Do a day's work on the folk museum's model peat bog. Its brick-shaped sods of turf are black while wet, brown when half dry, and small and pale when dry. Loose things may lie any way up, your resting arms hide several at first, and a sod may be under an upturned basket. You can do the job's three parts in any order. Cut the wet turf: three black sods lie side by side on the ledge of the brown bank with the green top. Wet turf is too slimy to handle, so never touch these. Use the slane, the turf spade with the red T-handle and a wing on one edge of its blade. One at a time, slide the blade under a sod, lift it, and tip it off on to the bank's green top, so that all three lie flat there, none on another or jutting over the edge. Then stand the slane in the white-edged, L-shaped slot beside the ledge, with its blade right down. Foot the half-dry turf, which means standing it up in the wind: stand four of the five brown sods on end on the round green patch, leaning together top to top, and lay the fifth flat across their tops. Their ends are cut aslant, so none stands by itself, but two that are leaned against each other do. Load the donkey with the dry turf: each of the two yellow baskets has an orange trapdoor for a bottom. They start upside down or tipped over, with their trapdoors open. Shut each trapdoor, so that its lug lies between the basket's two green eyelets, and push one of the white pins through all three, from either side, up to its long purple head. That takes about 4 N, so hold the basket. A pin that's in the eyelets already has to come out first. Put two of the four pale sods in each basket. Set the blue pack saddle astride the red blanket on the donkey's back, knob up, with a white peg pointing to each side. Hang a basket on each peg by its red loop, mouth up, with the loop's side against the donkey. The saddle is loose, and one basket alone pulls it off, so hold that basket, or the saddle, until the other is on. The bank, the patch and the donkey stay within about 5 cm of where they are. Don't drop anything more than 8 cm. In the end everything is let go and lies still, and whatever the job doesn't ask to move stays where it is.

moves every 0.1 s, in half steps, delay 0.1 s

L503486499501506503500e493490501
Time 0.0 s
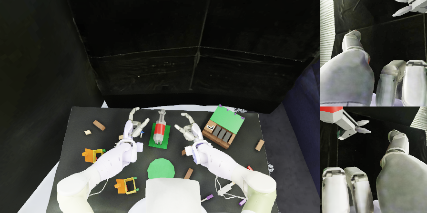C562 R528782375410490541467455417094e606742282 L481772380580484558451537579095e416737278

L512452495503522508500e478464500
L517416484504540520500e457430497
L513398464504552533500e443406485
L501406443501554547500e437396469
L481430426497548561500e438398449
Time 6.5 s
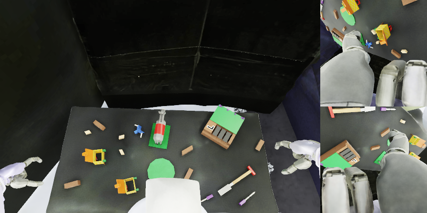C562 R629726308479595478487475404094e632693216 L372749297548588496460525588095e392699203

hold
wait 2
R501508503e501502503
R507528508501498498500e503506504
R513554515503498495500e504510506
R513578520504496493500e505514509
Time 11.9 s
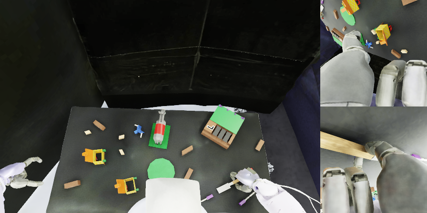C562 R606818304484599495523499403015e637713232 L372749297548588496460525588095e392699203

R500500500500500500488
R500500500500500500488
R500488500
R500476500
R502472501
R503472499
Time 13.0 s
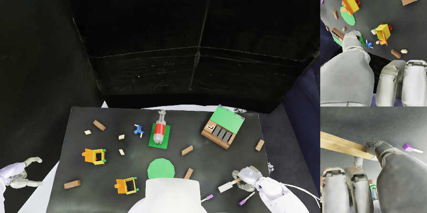C562 R606808303484599495523499403015e636709226 L372749297548588496460525588095e392699203

hold
hold
hold
L504502506501500498500e499502502
L514504522503500495500e496504513
L529508545503500490500e489506530
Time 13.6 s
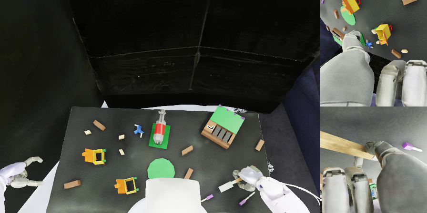C562 R606807304484599495523499403015e636708225 L373749298549587497460526588095e391700204

L543512566502502483500e483510548
L560516581502504479500e482514565
L577518593499504475500e483516576
L593520601496504471500e486520587
L607524604493504470500e491522596
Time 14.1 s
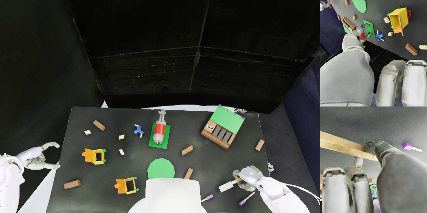C562 R606807304484599495523499403015e636708225 L388753318565576496467532589095e388703219

L621524604488504470500e498522604
L637524598485506468500e507524608
L647526590482506469500e517524611
L655526579479508470500e527524609
L661522566476508472500e537524607
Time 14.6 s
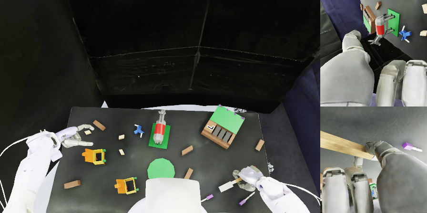C562 R606807304484599495523499403015e636708225 L422759344584553485483551584095e390709247

L664524552472510475500e545522603
L661522539471510477500e553522595
L657516526472512480500e556520585
L645514513473512482500e557518575
L632512503475512488500e554514562
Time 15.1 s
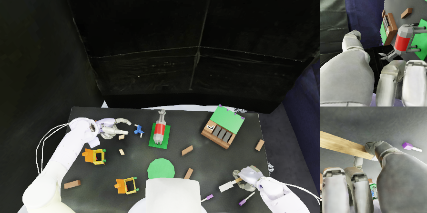C562 R606807304484599495523499403015e636708225 L464764355590527467503573568095e402715271

L613508497478510491500e549512551
L591504496482508491500e541508538
L565504494487506494500e531506527
L538502494492504498500e519504516
L514502498e508500506
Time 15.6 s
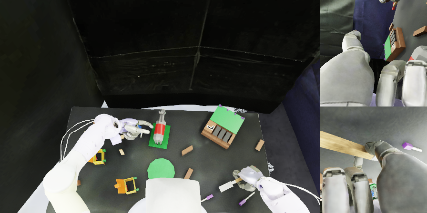C562 R606807304484599495523499403015e636708225 L488766354589513456514583555095e413717282

hold
hold
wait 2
R492502503500498500490e500504504
R471504513501492503490e502512514
R442504527502486505490e503524530
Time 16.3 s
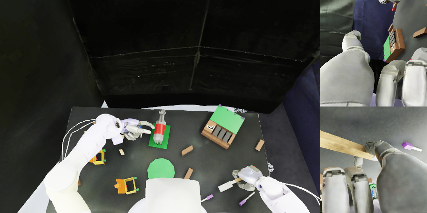C562 R604807304484599495524499403015e636709226 L489766354589513456514583554095e413717283

R415502541504478506490e502534546
R390498551507472508490e499540562
R371490555509466509490e493540577
R355482554509460504490e486538591
R346472551511454501490e475528606
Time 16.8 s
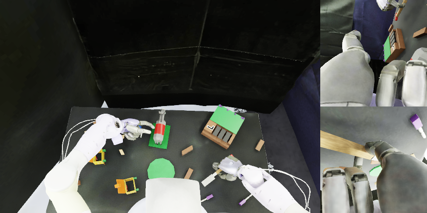C562 R577806316479598495547506412015e635717242 L489766354589513456514583554095e413717283

R340460549517450497490e465514617
R342454540520448492490e453500619
R349450531520446487490e442484618
R361448521522446482490e431468613
R376450513527448477490e422452604
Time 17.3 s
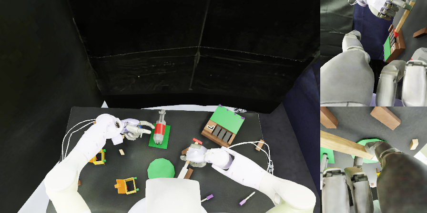C562 R537795326487599502582512444015e623718271 L489766354589513456514583554095e413717283

R392454507529452472490e416438590
R409458504529454468490e411430577
R427462504529458468490e411426559
R444466506530464470490e414426543
R456470507529470472490e421430528
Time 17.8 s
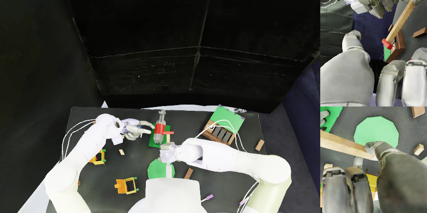C562 R513784328509596527599496484015e602702291 L489766354589513456514583554095e413717283

R467476508527476473490e429440518
R476482508520480477490e439452510
R486486506515486483490e456464503
R494492504509492491490e476478499
R497496501504496497490e491492500
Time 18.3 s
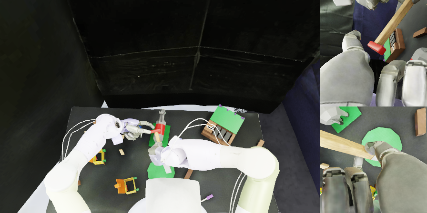C562 R507779330520586547597477500015e587689295 L489766354589513456514583554095e413717283

hold
hold
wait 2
L508500497502502501460
L514498494501502503460
L517500493499502502465
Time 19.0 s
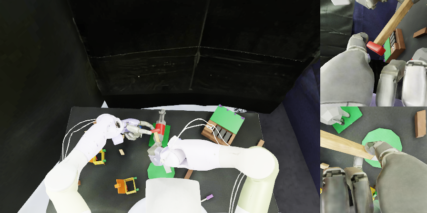C562 R506779330520585548597476501015e586688295 L491766354589514456514583554062e414717283

L513500495499502502484
L512502495499500502494
L512502495
L509502495
L507502495e503488504
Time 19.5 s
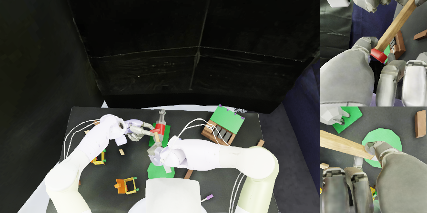C562 R506779330520585548597476501014e586688295 L494766352588514455514583554035e414716284

L507502495e505486504
L508500497
L506500496
L506500496
L506502496
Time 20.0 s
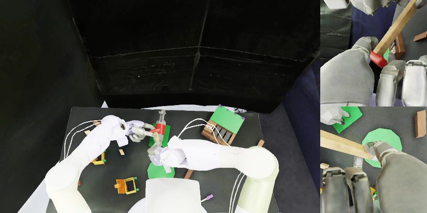C562 R506779330520585548597476501014e586688295 L496766351588514455514583554035e414715284

L506502496
L506502496
L506502496
L506502496
L506502496
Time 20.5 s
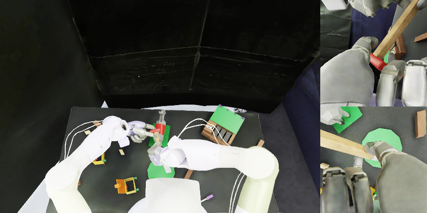C562 R506779330520585548597476501014e586688295 L498767351588514455514583554035e414715284

L506502496
L506502496
L504502495
Le503490504
Le505490504
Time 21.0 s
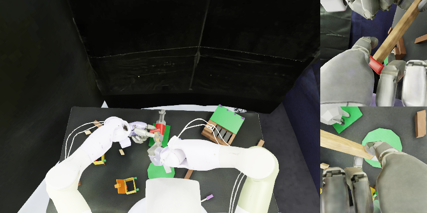C562 R506779330520585548597476501014e586688295 L499767350588514455514583553035e415715284

hold
hold
hold
L500502500501502503465
L500502500502502501465
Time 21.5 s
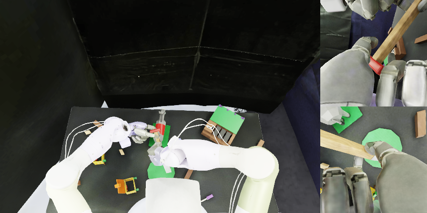C562 R506779330520585548597477501014e586688295 L499767350588514455514583554024e415714285

L500500500500500500489
L498500499500500500489
L500500500500500500489
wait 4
R499500502500500500524
R499500502500500500524
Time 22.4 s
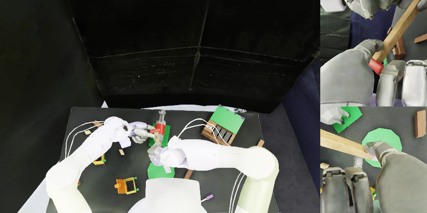C562 R506779330520585548597476501015e586688295 L499767350588515455514583554013e415714285

R500500500500500500517
hold
hold
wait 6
R495478488e504494495
R484438465e513480486
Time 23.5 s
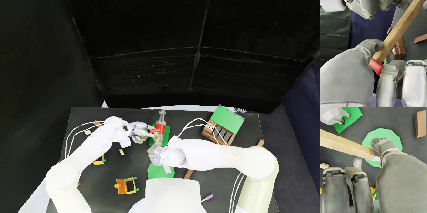C562 R506778329520585548597477501033e586688295 L499767350588515455513583554013e415714285

R484430461e516478486
R494464481e509488491
R500492496
hold
hold
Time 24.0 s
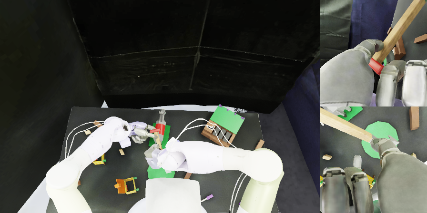C562 R504768324520585548597477501033e589686293 L499767350588515455513583554013e415714285

hold
R503500504496508503500e506508501
R507496517485528513500e523528503
R520492532469552523500e544552501
R540494542455570527500e563572495
R562500546446580529500e571584486
R583508545438582530500e573584474
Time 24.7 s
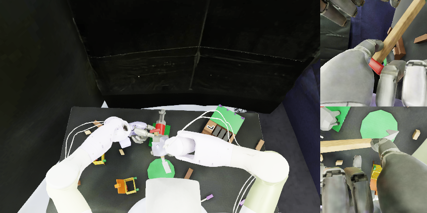C562 R510766331518597514593488464033e598696292 L499767350588515455513583554013e415714285

R596512536437578529500e570578463
R597514525443568525500e561566458
R582512516455550518500e544548464
R552508508472530511500e525528477
R521504503489512504500e509510491
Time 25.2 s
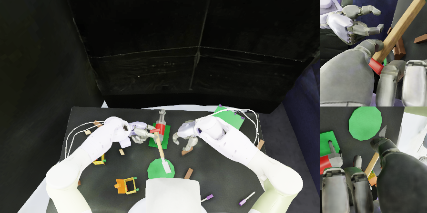C562 R531769338489592463561477425033e613713284 L499767350588515455513583554013e415714285

R504502502
hold
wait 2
L503504495e498504499
L509514482504504502490e494512495
L519524467510506503490e486524487
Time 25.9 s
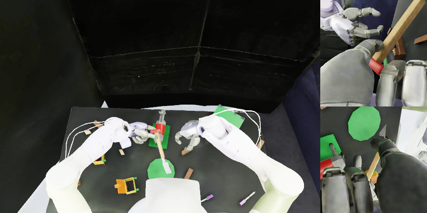C562 R533769338487591461559475423033e614714283 L500768349588515454514583554013e414715284

L527526453514506503490e479534479
L528524447521508503490e476540472
L528518447528506502490e474542467
L528504452533504501490e472542462
L523490458537502498490e474540458
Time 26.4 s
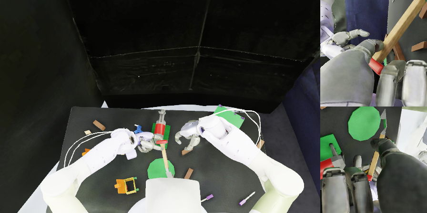C562 R533769338487591461559475423033e614714283 L508773336584527453516571569013e409723278

L517480466539500497490e474534458
L511474472538498499490e477526460
L508470479534498499490e481520466
L504474487526498497490e486514473
L502484492516498499490e493508483
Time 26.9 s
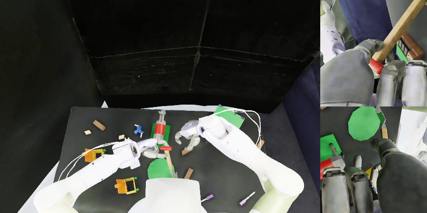C562 R533769338487591461559475423033e614714283 L512766328585540465517543589013e403731268

L499494497507498499490e496504494
hold
hold
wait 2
L502498505504500500490e501500503
L508494515518500495490e506504505
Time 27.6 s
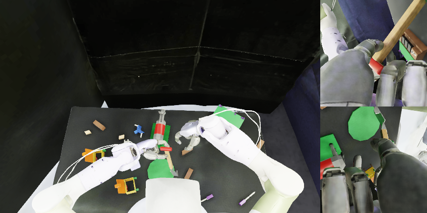C562 R533769338487591461559475423033e614714283 L512765328585541468516538591013e403732266

L516488526533502492490e509508509
L523482527547504490490e514510513
L529476519560508487490e515512514
L532476507564514487490e517512515
L531480491561520490490e517512515
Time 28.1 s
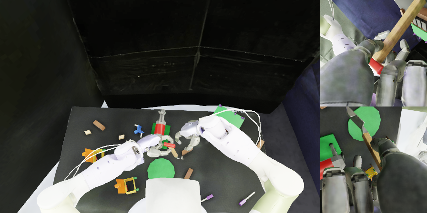C562 R533769338487591461559475423033e614714283 L517760333588544482522496597013e405734269

L528484478555522492490e516510512
L523490476543518494490e512508508
L514496480526512497490e508504506
L506500492510504498490e504502502
hold
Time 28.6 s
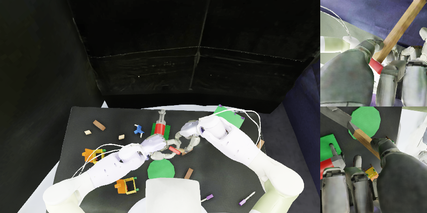C562 R533769338487591461559475423033e614714283 L523757329588545486535459584013e408736271

hold
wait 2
R500506496
R499514493
R498516495501500503500
R498512495
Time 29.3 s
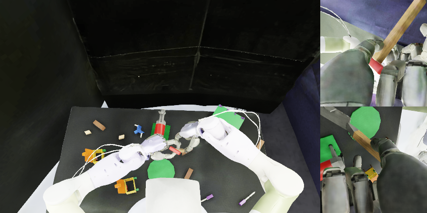C562 R532771337487591461559476423033e614715283 L523757329588545486534458584013e408736271

R500512496
R500512496
R500510496
R499508497
R499508497
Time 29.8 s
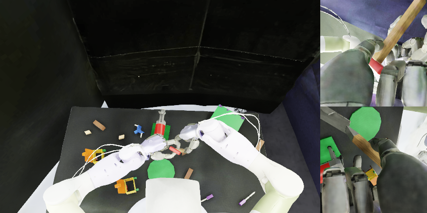C562 R532773336486591461560476423033e615716282 L523757329588545486534458584013e408736271

R499508497
R499506497
R499506497
R499506497
R499506497
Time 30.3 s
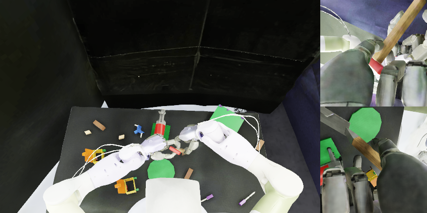C562 R532775335486591461560476423033e615717282 L523757329588545486534458584013e408736271

R499506497
R501506498
R500508500
R499508497
R499506497
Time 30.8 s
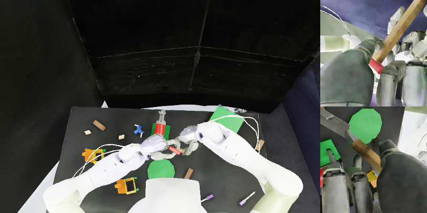C562 R531777335486591461560476423033e615717282 L523757329588545486534458584013e408736271

R499506497
hold
hold
hold
hold
R500500500502500501465
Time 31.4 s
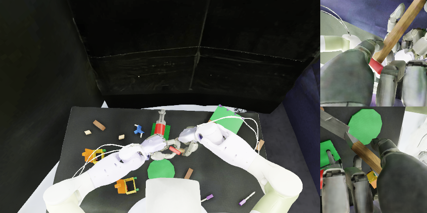C562 R531778334486591461560476423033e615718282 L523757329588545486534458584013e408736271

R500500500502500501465
R500500500500502500487
R500500500500500500487
R500500500500500500487
hold
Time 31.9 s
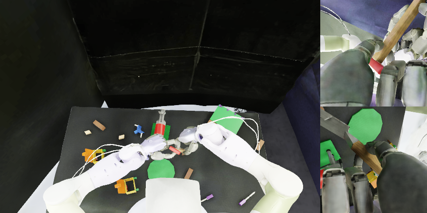C562 R531778334486591462559477423016e615718282 L523757329588545486534458584013e408736271

hold
hold
hold
L500500500500500500525
L500500500500500500525
L500500500500500500519
